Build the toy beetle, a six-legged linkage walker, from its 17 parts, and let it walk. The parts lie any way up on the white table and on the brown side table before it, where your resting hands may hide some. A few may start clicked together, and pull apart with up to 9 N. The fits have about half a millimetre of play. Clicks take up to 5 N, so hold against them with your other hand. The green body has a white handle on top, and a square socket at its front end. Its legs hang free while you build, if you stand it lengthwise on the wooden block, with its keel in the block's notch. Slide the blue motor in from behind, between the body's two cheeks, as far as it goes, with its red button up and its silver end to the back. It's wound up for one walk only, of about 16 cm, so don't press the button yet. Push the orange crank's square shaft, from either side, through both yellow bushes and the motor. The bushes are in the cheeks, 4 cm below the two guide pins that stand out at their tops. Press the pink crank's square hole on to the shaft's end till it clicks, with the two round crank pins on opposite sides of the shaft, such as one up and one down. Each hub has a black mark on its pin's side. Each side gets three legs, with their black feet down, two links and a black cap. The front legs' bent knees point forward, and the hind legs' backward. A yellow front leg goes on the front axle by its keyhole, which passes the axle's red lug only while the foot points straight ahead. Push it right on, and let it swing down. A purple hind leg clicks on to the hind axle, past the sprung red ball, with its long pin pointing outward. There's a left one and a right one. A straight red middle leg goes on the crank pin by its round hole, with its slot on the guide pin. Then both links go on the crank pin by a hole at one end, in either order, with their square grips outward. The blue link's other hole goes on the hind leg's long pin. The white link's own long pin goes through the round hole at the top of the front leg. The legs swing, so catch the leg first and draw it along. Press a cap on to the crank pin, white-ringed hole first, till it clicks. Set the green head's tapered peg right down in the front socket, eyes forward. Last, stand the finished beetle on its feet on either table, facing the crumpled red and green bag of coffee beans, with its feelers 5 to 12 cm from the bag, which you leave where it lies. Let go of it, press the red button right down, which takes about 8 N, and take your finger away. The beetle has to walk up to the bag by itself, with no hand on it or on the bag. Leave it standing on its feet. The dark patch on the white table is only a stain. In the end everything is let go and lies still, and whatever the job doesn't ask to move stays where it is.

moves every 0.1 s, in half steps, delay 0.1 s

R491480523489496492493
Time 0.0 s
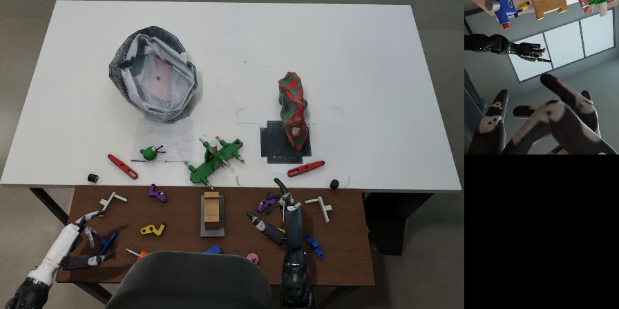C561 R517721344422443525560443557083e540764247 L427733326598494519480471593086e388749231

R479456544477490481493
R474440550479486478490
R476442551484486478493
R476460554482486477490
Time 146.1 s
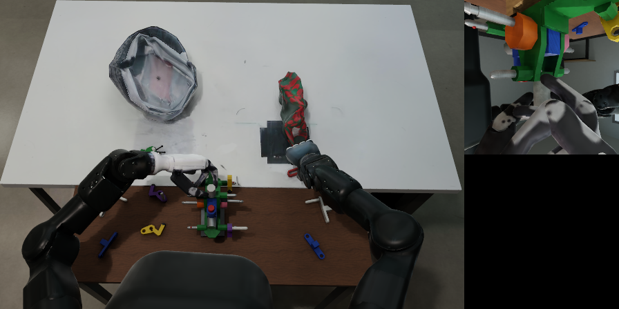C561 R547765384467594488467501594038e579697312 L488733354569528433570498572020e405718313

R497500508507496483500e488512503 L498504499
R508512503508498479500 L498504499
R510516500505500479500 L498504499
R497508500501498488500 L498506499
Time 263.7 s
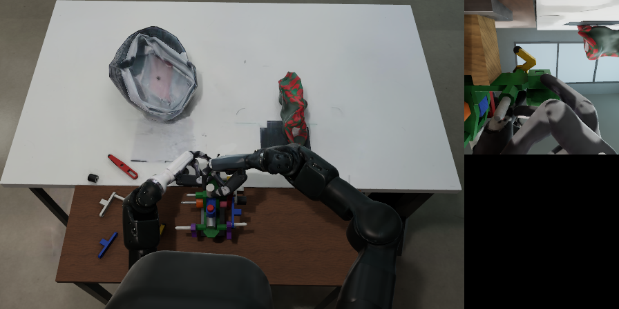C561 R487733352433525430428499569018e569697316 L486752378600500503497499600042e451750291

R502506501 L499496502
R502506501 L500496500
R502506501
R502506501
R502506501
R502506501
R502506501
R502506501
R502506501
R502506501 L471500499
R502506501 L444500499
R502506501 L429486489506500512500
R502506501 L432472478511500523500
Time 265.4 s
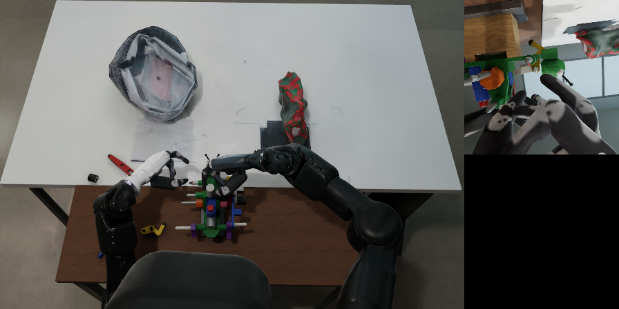C561 R487733352433525430428499569018e569697316 L469743372598521502501486599042e439752291

R502506501 L466470476519506536500
R500506503 L467472477519508536500
R502506501 L473478473517508534500
R502506501 L471482475518508537500
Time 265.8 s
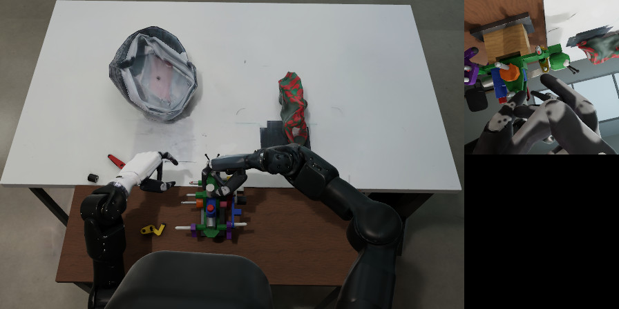C561 R487733352433525430428499569018e569697316 L463737367590544502510475596042e431751292

R502506501 L477486474518510537500e437492499
R502506501 L477490474516510536500e430488499
R502506501 L474498474515510538500
R502506501 L477504474516510536500
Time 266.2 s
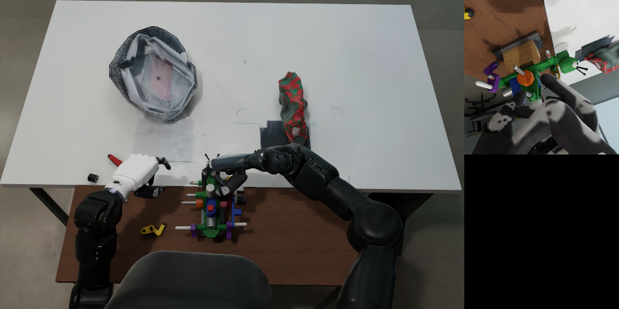C561 R487733352433525430428499569018e569697316 L458734362576565503524467591042e421749292

R502506501 L481510472513514537500
R502506501 L482516470513514537500e429484489
R502506501 L481522472513514537500e422480486
R502506501 L475530473512514538500
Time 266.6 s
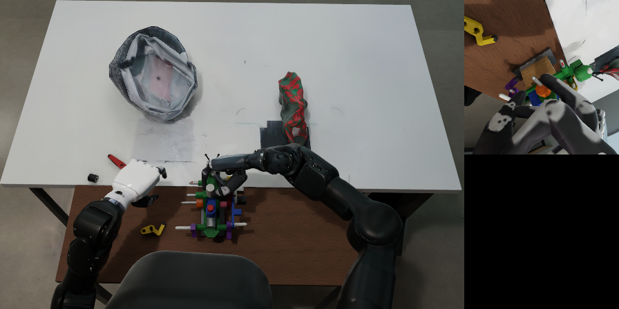C561 R487733352433525430428499569018e569697316 L456735357558581505541465585042e411748290

R502506501 L477538471508516537500
R502506501 L481542469506518536500e437480477
R500506503 L476548468506518536500e433476474
R502506501 L470556466505518538500
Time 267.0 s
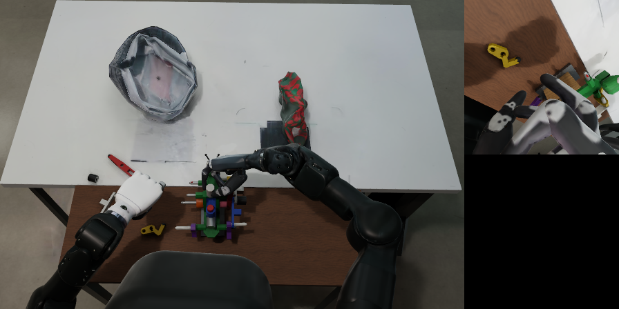C561 R487733352433525430428499569018e569697316 L452742351536593506558472576042e400745286

R502506501 L473564466502518536500
R502506501 L476562468499516529500
R502506501 L481550474498512520500e461482479
R502506501 L483542483497510515500e465478487
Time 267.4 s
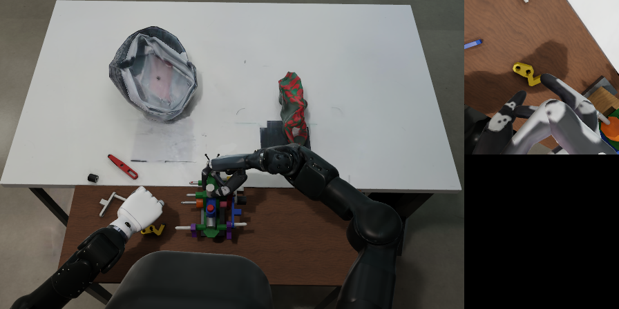C561 R487733352433525430428499569018e569697316 L448752346516599505572485568042e391743280

R500506503 L484536491497508515500
R500506503 L486534495496504512500
R502506501 L492528494497504508500
R503506502 L495524494498504506500e484486498
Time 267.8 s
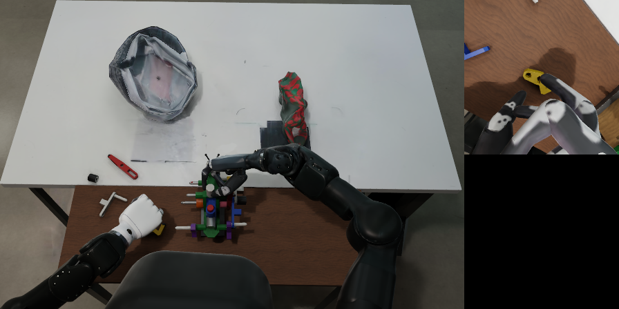C561 R487733352433525430428499569018e569697316 L446758344508600504576492564042e387741279

R503506502 L493520495498504506500e483484503
R502506501 L491518499497504508500
R502506501 L494512501500502507500
R500506503 L496514499501502506500
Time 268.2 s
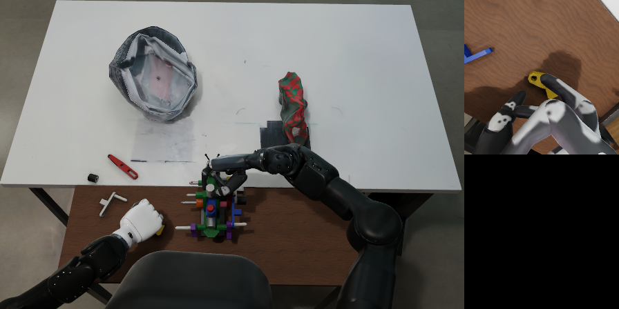C561 R487733352433525430428499569018e569697316 L445762343503600502578496563042e385739278

R500506503 L497512498
R502506501 L498508499e492490504
R503506502 L498504499e494490505
R503506502
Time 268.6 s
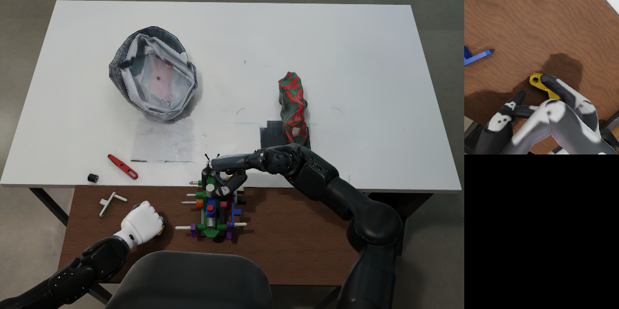C561 R487733352433525430428499569018e569697316 L444764342501600502579498561042e384739278

R502506501 L499498504
R502506501
R502506501
R502506501
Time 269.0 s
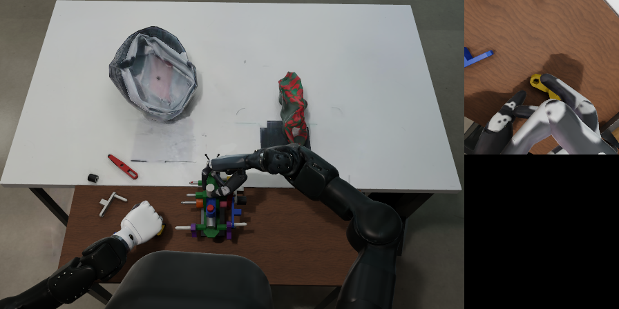C561 R487733352433525430428499569018e569697316 L444764342501600502579498562042e384738278

R502506501
R500506503
R502506501
R502506501 L501516498
R502506501 L501528498
R500506503 L500530497
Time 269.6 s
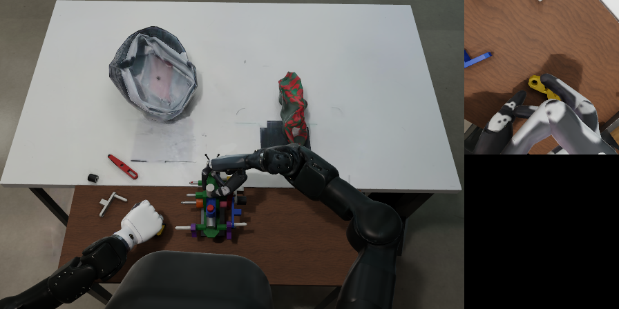C561 R487733352433525430428499569018e569697316 L444765343501600503579497561042e384738278

R502506501 L498528496
R502506501 L501524496
R502506501 L500522497
R502506501 L502520497
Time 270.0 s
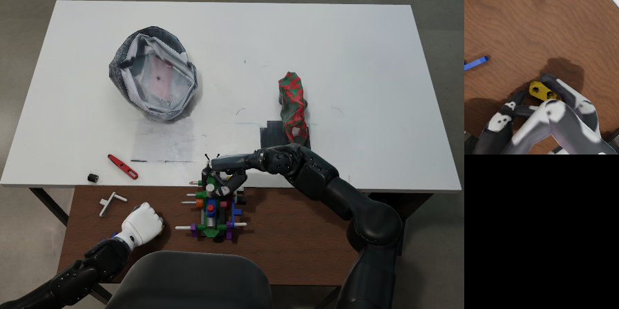C561 R487733352433525430428499569018e569697316 L444769343501600503579497562042e384739276

R502506501 L501518498
R500506503 L502518497
R502506501 L500518497
R502506501 L501512496499502502460
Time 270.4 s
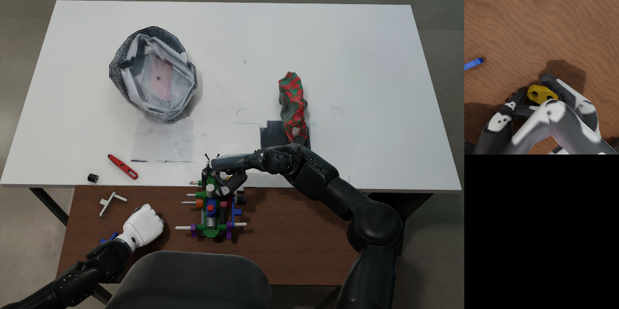C561 R487733352433525430428499569018e569697316 L444772343501600503578497562042e385740275

R502506501 L501506496499502502460
R502506501 L500502497499500502468
R502506501 L500502497499500502468
R502506501 L500502497500500500468
R500506503 L500504497
R502506501
R502506501
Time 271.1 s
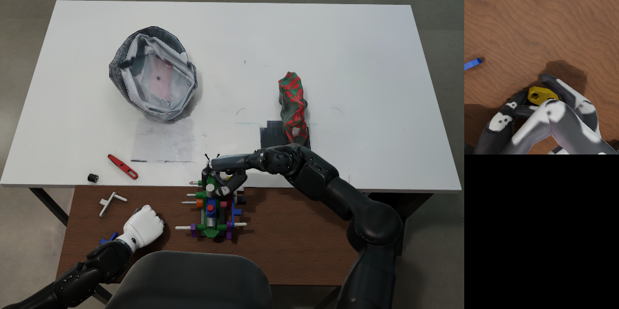C561 R487733352433525430428499569018e569697316 L444773343501600503579498562035e385741275

R500506503
R502506501
R502506501
R503506502
R500506503
R502506501 L501476498
R502506501 L501450498497502500490
R502506501 L506450509491506489490
R502506501 L506454526490508480490
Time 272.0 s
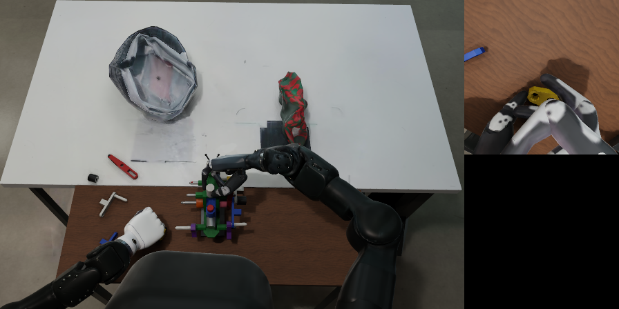C561 R487733352433525430428499569018e569697316 L445771340503600497580500560035e385740276

R502506501 L502468531484506478490
R502506501 L504474532480506476490
R502506501 L506476536481504474490
R502506501 L504478535481500474490e486456537
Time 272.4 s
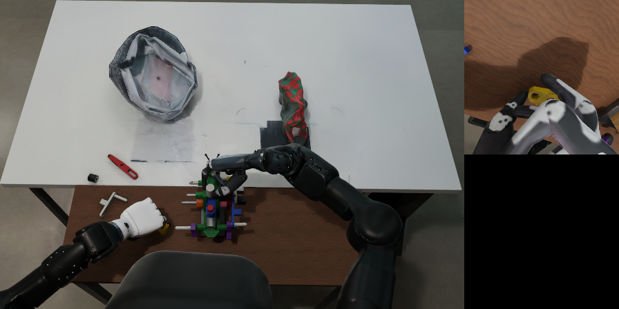C561 R487733352433525430428499569018e569697316 L448767343519596479583495555035e382734282

R502506501 L506478533480498473490e488454538
R500506503 L503480534479498478490
R500506503 L506480533479496475490
R502506501 L511482533477494474490
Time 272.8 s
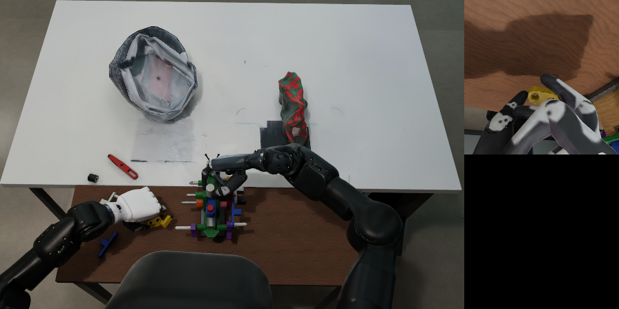C561 R487733352433525430428499569018e569697316 L449765347537585463581490557035e381728287

R503506502 L512484531477490474490e509478531
R503506502 L515480530477490474490e509478531
R502506501 L511482530476488478490
R502506501 L511484530476484478490
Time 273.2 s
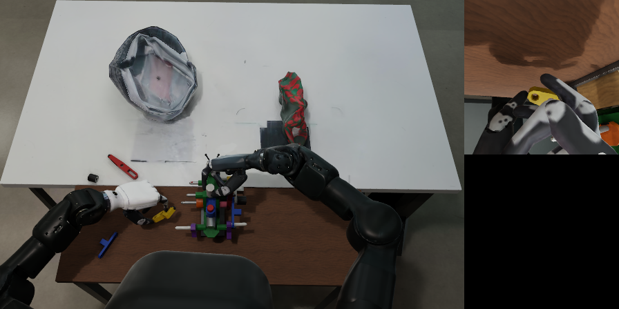C561 R487733352433525430428499569018e569697316 L452763350555568451575486564035e383726292

R502506501 L516486526476484478490
R502506501 L517486524475482480490
R500506503 L516484526477480481490
R500506503 L515484523477478481490
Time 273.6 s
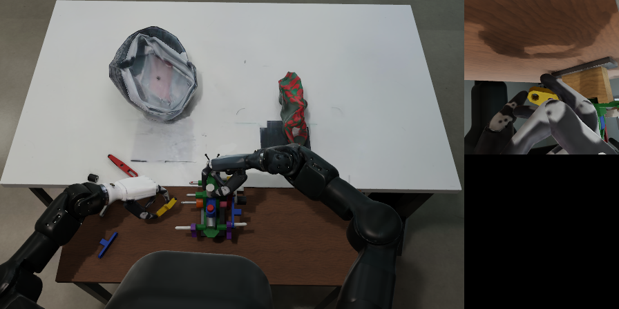C561 R487733352433525430428499569018e569697316 L454762354569548447565489575035e386727294

R502506501 L515486523476476483490
R503506502 L515488520476476483490
R503506502 L515488520476474485490
R502506501 L514490518476472485490
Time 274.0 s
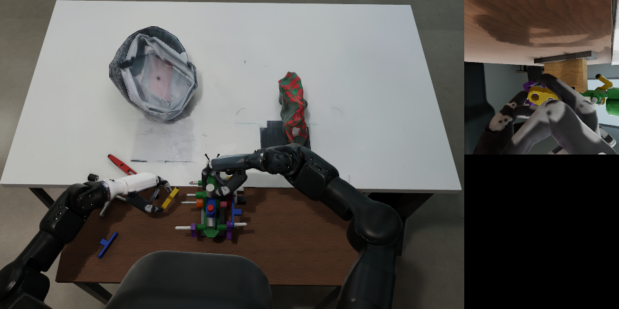C561 R487733352433525430428499569018e569697316 L457760358583530453550496586035e389729295

R500506503 L516488516478472486490
R502506501 L517486517478472486490
R502506501 L517484517479472488490
R502506501 L517484517479470488490
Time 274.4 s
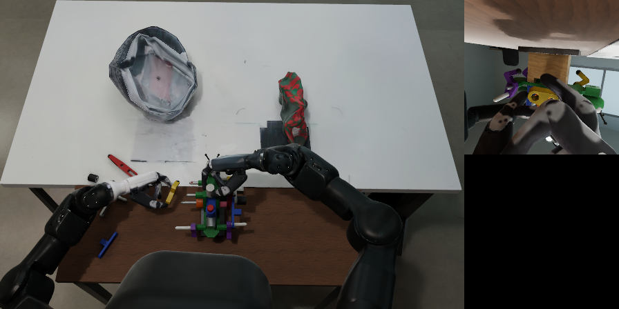C561 R487733352433525430428499569018e569697316 L459760361593515467532509594035e391732294

R502506501 L517484517478470489490
R500506503 L518486516480470490490e476456520
R500506503 L513486512489482495490e468444524
R502506501 L495496511493488510490
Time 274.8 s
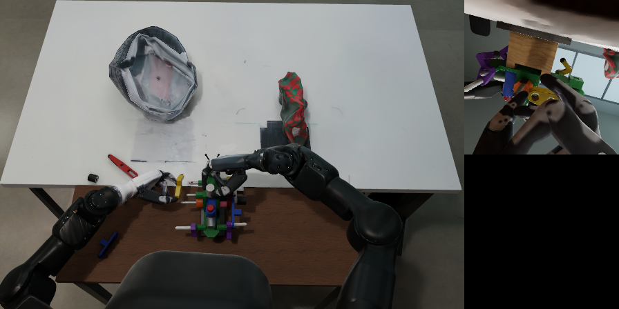C561 R487733352433525430428499569018e569697316 L464759363599501485514522596035e391731295

R503506502 L498484520490480500490
R503506502 L502486514490484503490
R500506503 L508488513495488504490e493446530
R500506503 L512486511498492503490
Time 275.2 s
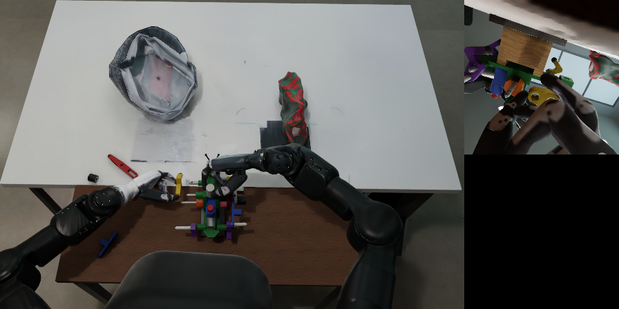C561 R487733352433525430428499569018e569697316 L464759365600500498502531595035e387720300

R502506501 L513486509499494502490
R503506502 L510486507
R503506502 L505492503
R502506501 L502492504
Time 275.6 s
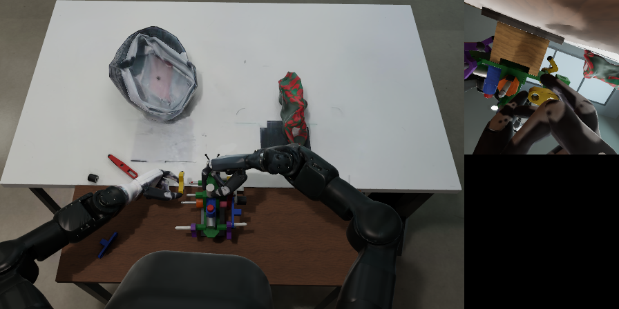C561 R487733352433525430428499569018e569697316 L466758366600500502498533594035e387717302

R502506501 L500492503
R502506501 L500492503
R500506503 L500492503
R500506503 L500494503
R502506501 L500496503
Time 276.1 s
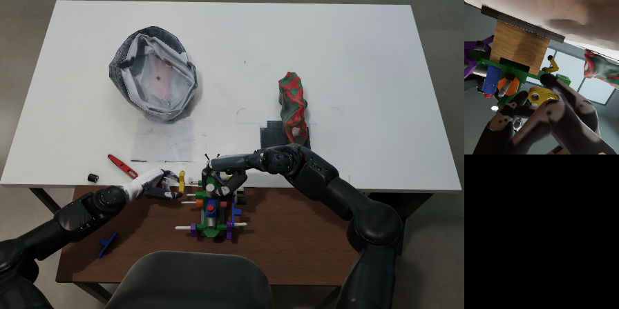C561 R487733352433525430428499569018e569697316 L466757366600501502498533595035e387716303

R503506502
R503506502
R502506501
R500506503 L503496500
R500506503 L506492499503498500490
R502506501 L510492500
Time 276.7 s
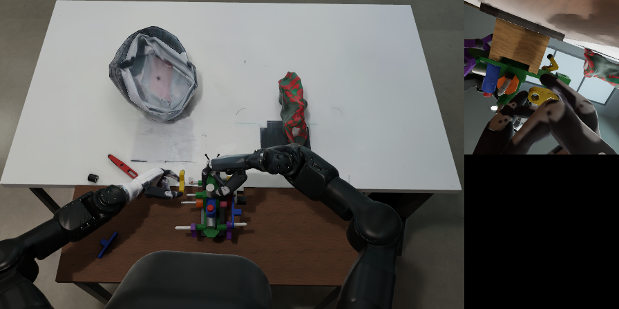C561 R487733352433525430428499569018e569697316 L466756366600500502498532595035e387715303

R503506502 L511498498e502474514
R503506502 L506500499e502476514
R500504503
R502506501 L499494504
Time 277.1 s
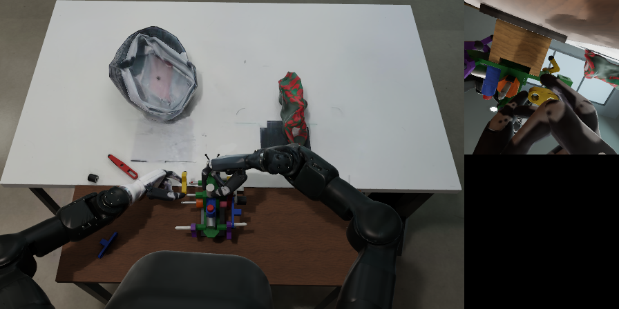C561 R487733352433525430428499569018e569697316 L468757366600501503497532595035e387713304

R502506501
R500506503
R502506501
R502506501
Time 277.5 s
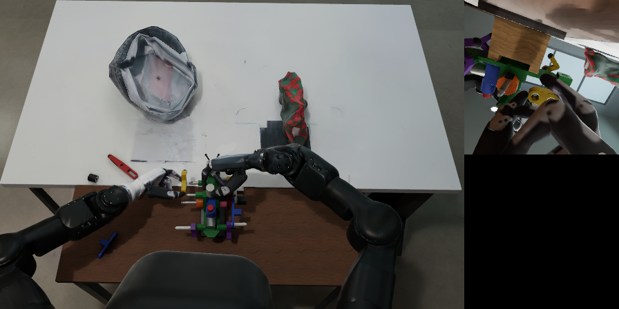C561 R487733352433525430428499569018e569697316 L468756366600501503497531595035e387712305

R502506501
R500506503 L504500501
R500506503 L509500501
R502504501 L510502500
R503506502 L510502500e506474516
R503506502 L511502498e508468520
R502506501 L510500500
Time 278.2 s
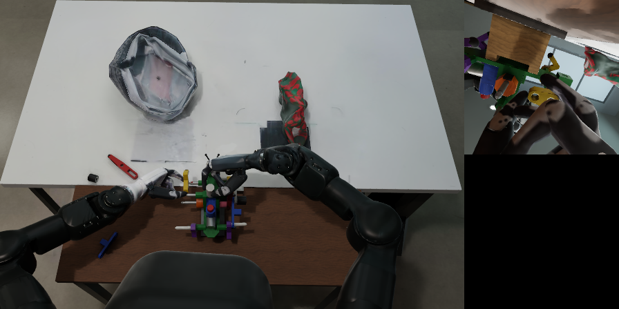C561 R487733352433525430428499569018e569697316 L469756366600500503497532595035e388711306

R502506501 L507500500
R500506503 L503502500
R502506501
R502506501
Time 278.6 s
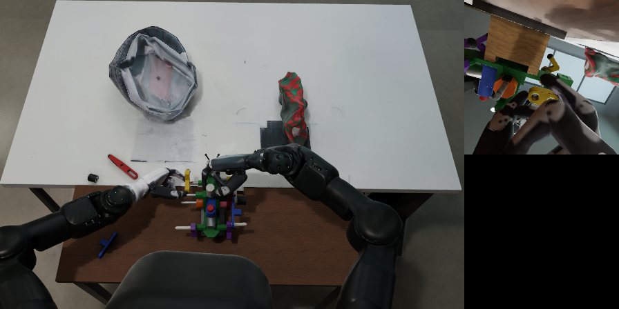C561 R487733352433525430428499569018e569697316 L470756366600501503497531595035e389709307

R500504503
R502506501
R502506501
R502506501
R500506503 L506500499
R500506503 L508500499
R502506501 L510500500
R503506502 L512500501502500501490e510474517
R503506502 L510498500e508474516
